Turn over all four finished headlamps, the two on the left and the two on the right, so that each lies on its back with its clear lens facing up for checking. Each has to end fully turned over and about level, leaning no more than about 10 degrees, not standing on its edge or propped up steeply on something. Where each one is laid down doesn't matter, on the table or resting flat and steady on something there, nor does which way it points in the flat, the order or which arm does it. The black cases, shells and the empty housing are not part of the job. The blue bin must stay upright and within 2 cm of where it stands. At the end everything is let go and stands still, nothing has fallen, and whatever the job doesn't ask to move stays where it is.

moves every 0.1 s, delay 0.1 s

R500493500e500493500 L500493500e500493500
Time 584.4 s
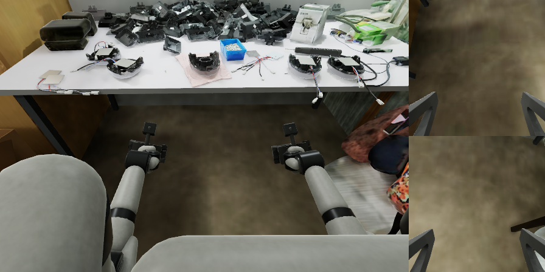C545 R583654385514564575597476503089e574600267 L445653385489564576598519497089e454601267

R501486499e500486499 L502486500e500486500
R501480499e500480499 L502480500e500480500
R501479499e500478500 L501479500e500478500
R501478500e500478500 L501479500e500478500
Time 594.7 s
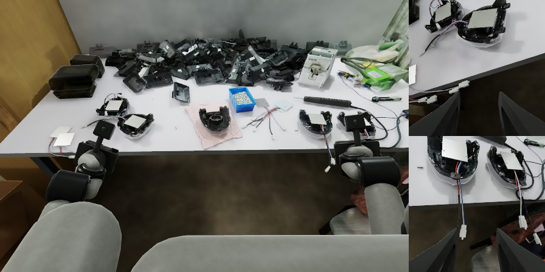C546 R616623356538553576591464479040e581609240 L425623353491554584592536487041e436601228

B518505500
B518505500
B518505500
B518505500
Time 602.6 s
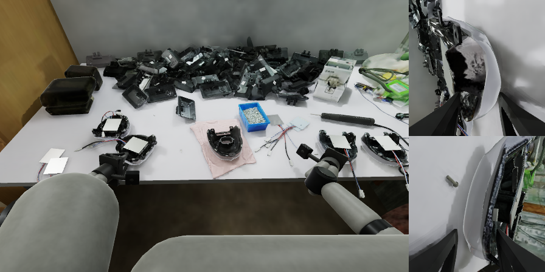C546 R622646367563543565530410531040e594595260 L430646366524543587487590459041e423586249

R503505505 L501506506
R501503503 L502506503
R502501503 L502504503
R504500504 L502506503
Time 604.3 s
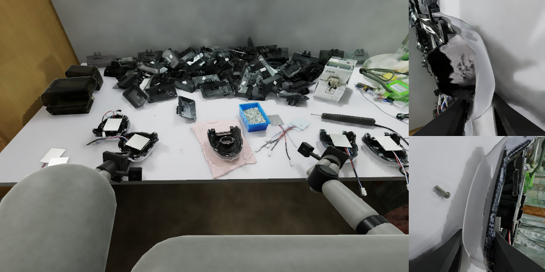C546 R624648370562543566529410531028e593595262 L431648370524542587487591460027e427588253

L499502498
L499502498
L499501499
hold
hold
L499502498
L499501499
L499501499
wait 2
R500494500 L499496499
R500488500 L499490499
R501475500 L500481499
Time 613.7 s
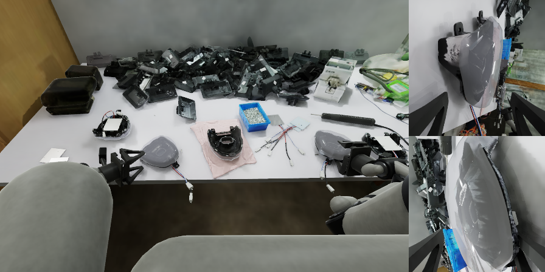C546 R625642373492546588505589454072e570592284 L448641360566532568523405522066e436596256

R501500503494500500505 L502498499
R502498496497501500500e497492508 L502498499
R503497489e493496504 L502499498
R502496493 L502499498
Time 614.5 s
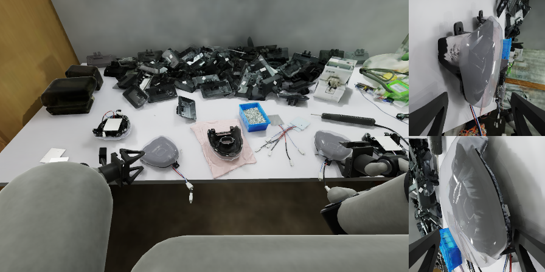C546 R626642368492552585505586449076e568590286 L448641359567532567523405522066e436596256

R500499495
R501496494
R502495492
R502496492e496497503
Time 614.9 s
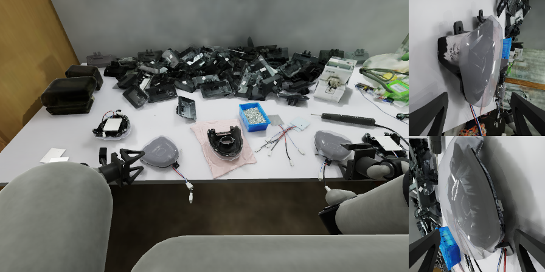C546 R626641366492551586505586449076e567591286 L448641359567532567523405522066e436596256

R501498496e497496503
R500497500
R500494504
R500495503
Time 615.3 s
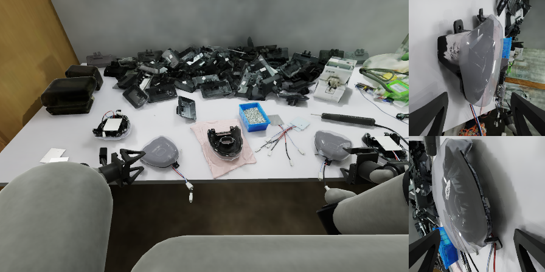C546 R626643363493553585505585448076e566591286 L448641359567532567523405522066e436596256

R500495503
R500495503
R500495503
R500495503
R500495503
R500496502
R500497501
hold
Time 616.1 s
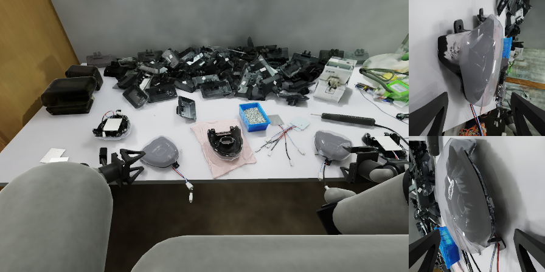C546 R626642364493552585505585448076e566592285 L448641359567532567523405522066e436596255

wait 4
R503498497501494488500 L495494499509500510500
R506496493502489475500 L490490499518499520500
R511502486500488470500 L485492500521499525500
R517510479498490470500 L485498499518499526500
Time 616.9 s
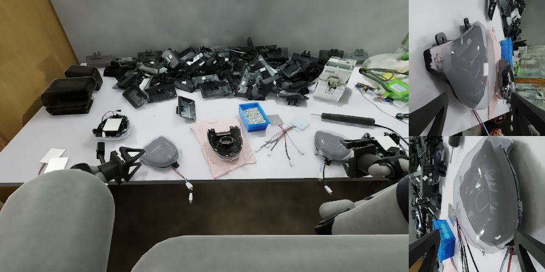C546 R626637366494548588534584457076e567597277 L445637360560532573544410503066e435597249

R519508482498490469500 L485497503517499527500
R518503487499489469500 L486494506518499528500
R520503488499489468500 L485495508516500529500
R519503488498489468500 L486497507514500529500
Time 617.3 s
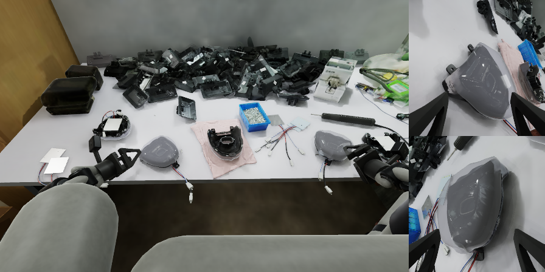C546 R632638362502548588571561466076e573605261 L439636363545535582575436485066e434597241

R519502489497489468494 L486496509514501529500
R519501491497488469494 L487497510513501530500
R519501492496488468491 L486498511511501531500
R518501492496488468495 L485496512510500531500
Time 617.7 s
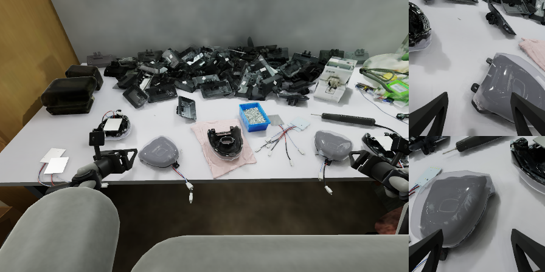C546 R639638360509547588595523478069e581605250 L434636366532536588594477476066e432595240

R517501493496488469491 L483495513508500532495
R518501493495489469494 L482493516508500533495
R519502494494489468490 L481494516507501533495
R519502494494489468494 L482495516505501532500
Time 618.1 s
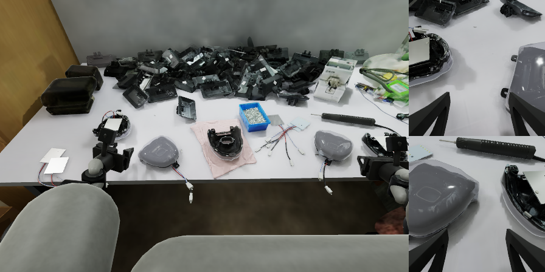C546 R644637359514546588598480495057e589602243 L429635371517538591594523473062e429593244

R520502494493489469491 L482494517504501533500
R520502494493490469494 L482493518503501533500
R520501495493489468492 L481493518501502533500
R519501495493489469495 L481494519500502533500
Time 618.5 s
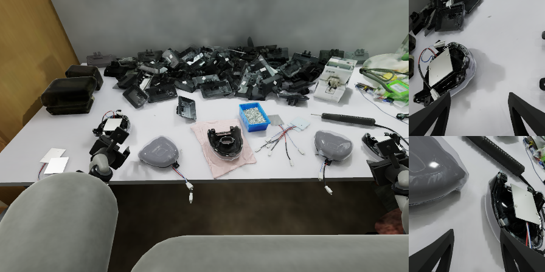C546 R651637358521545587580441512046e597597241 L423636377501541591573562471061e427589251

R520501496492490469495 L480494520499502533500
R519501497491490469500 L481494520498502533500
R519501498491489469500 L482495521496502532500
R520497501492488469500 L482496522495502532500
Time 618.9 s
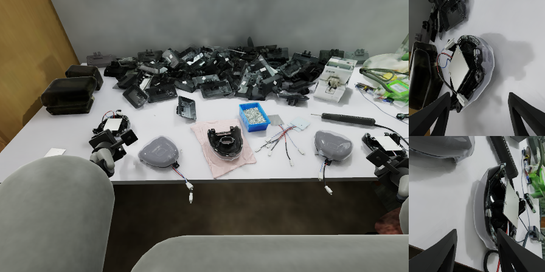C546 R658640356528546584546417530041e604591243 L415637383484543589535587464061e426584260

R520499504493490473500 L486500523495502523500
R520503506493492478500 L488504524496502515500
R512500505497496488500 L495501516498501507500
R506493504500499495500 L503498508
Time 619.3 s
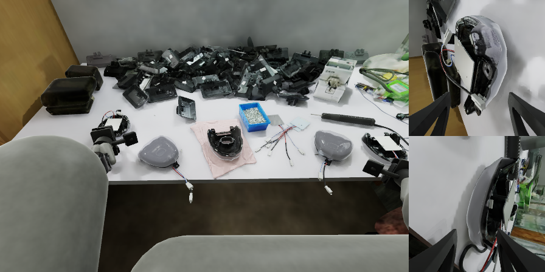C546 R664643357532545583518411542041e608586247 L408640390474544586512590458061e429582269

R502494502 L505497503
R501496501 L503497503
R502497500 L503497503
R502497500 L503497503
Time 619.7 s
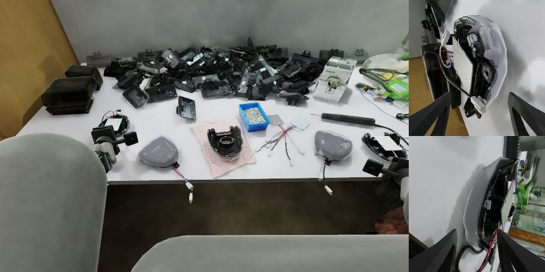C546 R664642358532545584517411541041e609586248 L408640390474544586512590458061e429582270

R502497500 L503497503
R502497500 L503497502
R502497500 L502497502
R502497500
R501497500 L501498501
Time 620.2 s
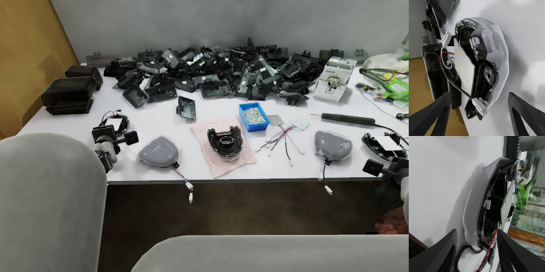C546 R664642358532544584516410541041e609586249 L409640390474544586512590458061e430582271

R501498500 L501498501
hold
hold
L501498501
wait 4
R502501502 L500501504
R503505504500500501500 L499505507
R501507507 L498508508
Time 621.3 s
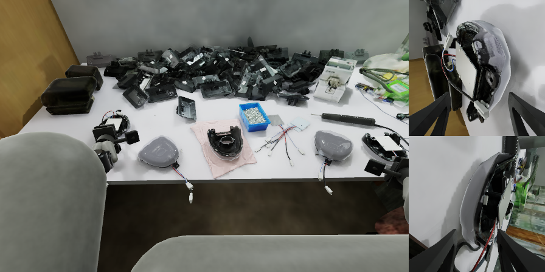C546 R666642358533544583515410541041e609585251 L410640392476544586512590457061e431582272

R498510507 L497509507
R498509506 L497506507
R498507506 L499504507
R498505507 L498503507
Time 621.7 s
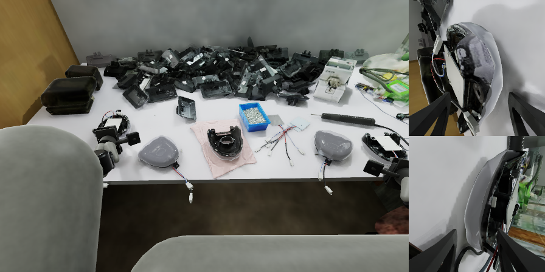C546 R667645360533544583516410541041e608584257 L409644394475545586512589457061e435583278

R498505507 L498502506
R498504508 L498503505
R498504509 L499502506
R498504511 L499500506
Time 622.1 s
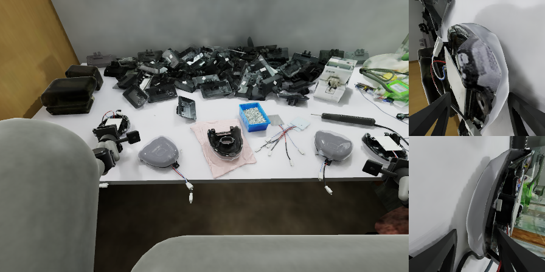C546 R669647361533544583515410541041e606583264 L408645397475544586511590458060e439582282

R497504511 L499498506
R494506508 L499497504
R493504509 L499499504
R494501510e497510500 L498501506e505505506
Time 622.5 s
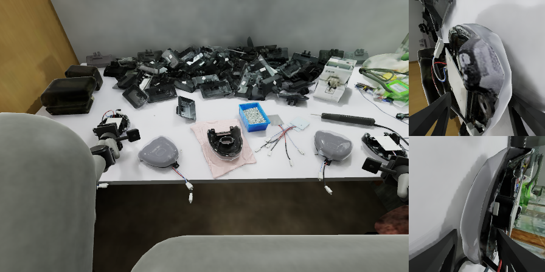C546 R669647364533543584515410540040e603580273 L408644399475544586512590458060e441581286

R497504506e497509502 L497504505
R495508504500499501460e499508501 L502507502500500499460e501505503
R494510502500499501460 L504510500500501499460
R498506501500500501470 L498504500501500500460
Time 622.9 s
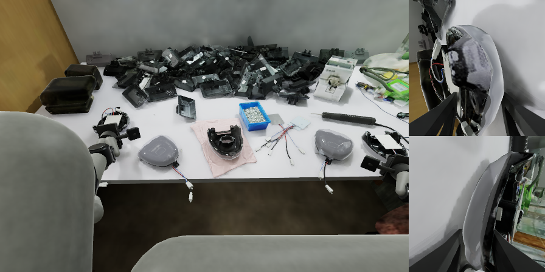C546 R669647365533543584515410541030e602581274 L408644401476544587512590458046e443581287

R498505501500500501471 L497503498500499500460
R497505500500500501471 L498503497500499500460
R496506500 L496502497
R497504500 L495503497
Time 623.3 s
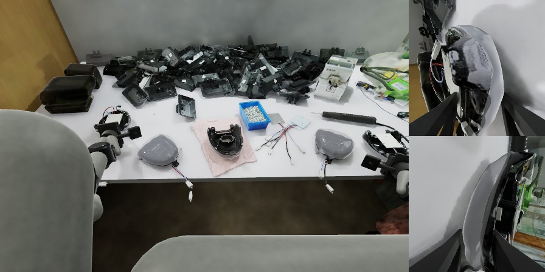C545 R668645369532543584515410540030e603580277 L408643402476544587512590458046e443579290

R496504500 L496504497e502499502
R500503498e498499503 L497506498
R500505498e497496508 L496505498
R500500500500500500490 L500500500
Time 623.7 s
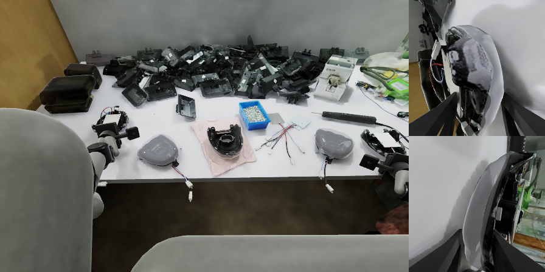C545 R668645369532543585514410540030e604580276 L406643402474543586512590458046e443578290

R500500500500500500490 L500500500
R498504499
R500503499 L497502498
R500502499 L498502499
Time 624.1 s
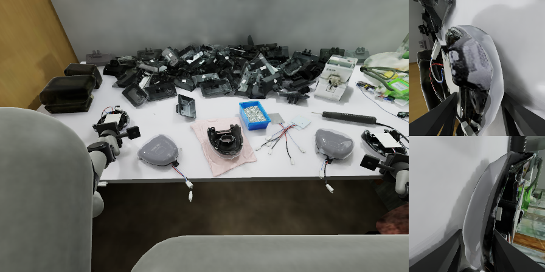C545 R668645369531543585514410540030e604578277 L407643402475544586512590458046e443578291

L498502499
Re497502502 L497502498
Re496502503 L498502499
R499503500 L498501499
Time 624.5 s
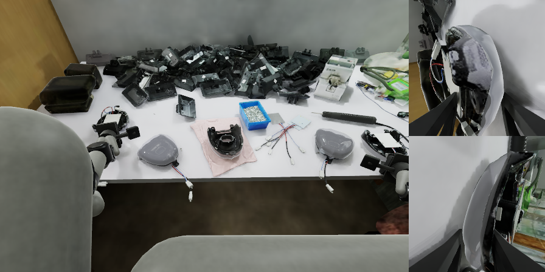C545 R668645369531543585514410541030e605578276 L406643402475544586512590458046e444578291

R499503499e496504502 L499502499
R499503499 L499502498
R499504499e495505502 L498502498
R500503500e495505502 L499503498
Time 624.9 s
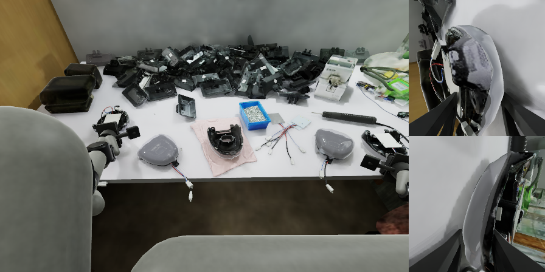C545 R668645369532543584514410541029e605578277 L407643403475544586512590458046e444578291

R499503500 L498503498
R496504501 L498504498
R496504500 L498503498
R496504501 L499502499
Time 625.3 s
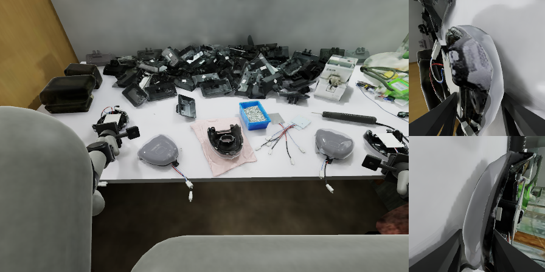C545 R669645369533543584514410540029e604578277 L406643402475544586512590458046e444578291

R497503501 L499501499
R499502500 L499501499
R498502500 L499502498
R498502501 L499503498
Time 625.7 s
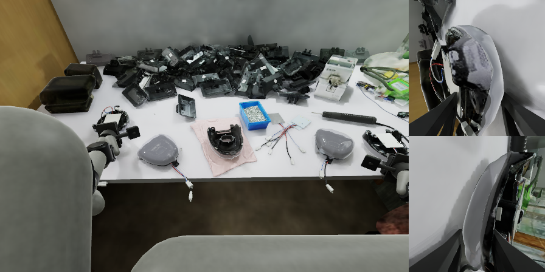C545 R668645369532543584514410540029e604578277 L407643402475544586512590458046e444578291

R498502501e496503502 L499503498
R499502500 L498503498
R499503500 L498503498
R498503500 L498503498
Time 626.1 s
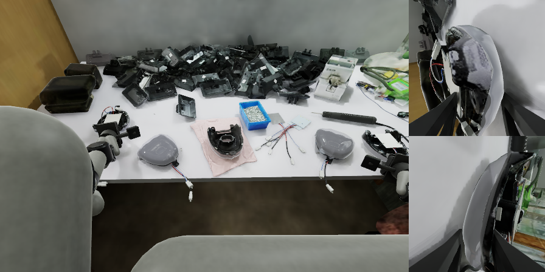C545 R669645369532543584514410541029e604578277 L407643403475544586512590458046e444578291

R498503500 L497503498
R498502501 L497502498
R497503500 L499502498
R497503500 L499502498
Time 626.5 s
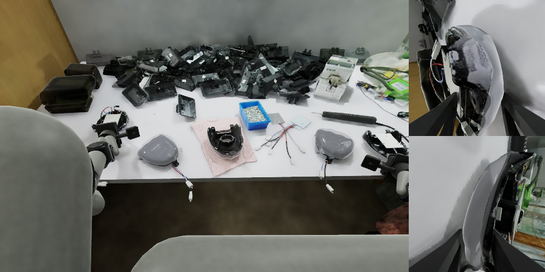C545 R668645369532543584515410540029e604578277 L407643402475544586512590458046e444578291

R498503500e495505502 L499503498
R499502501e494505503 L497502498
R498503501e494505503 L497502498
R499503500 L498502498
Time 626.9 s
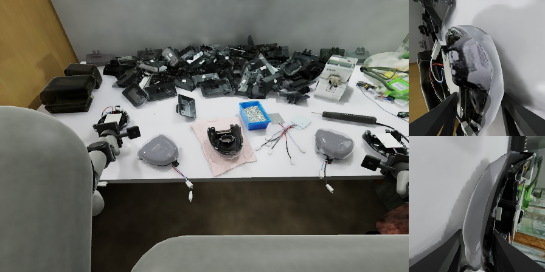C545 R669645369533543584514410541029e605578277 L407643403475544586512590458046e443578291

R497503501 L497502498
R497502501 L497501499
R497503501 L498503498
R497504500e496504501 L497503498
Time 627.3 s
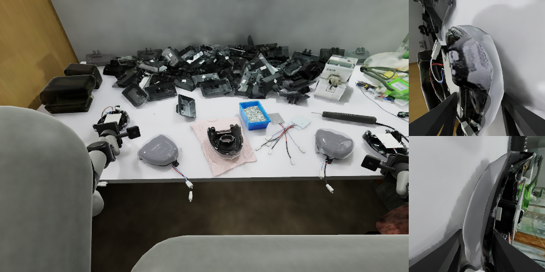C545 R668645369532543584514410540029e605578277 L407643403475544586512590458046e443578291

R498503500 L497502498
R498503500 L499503498
R498503500 L499502498
R498503500 L500503498
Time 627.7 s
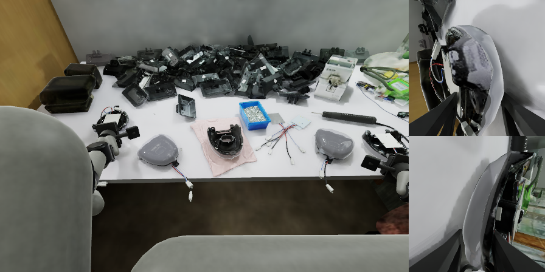C545 R668645369532543584514410541029e605578277 L407643402475544586512590458046e443578291

R498502501 L499503498
R498503501e495504502 L497502498
R498503501e495504502 L498503498
R498503500 L498503498
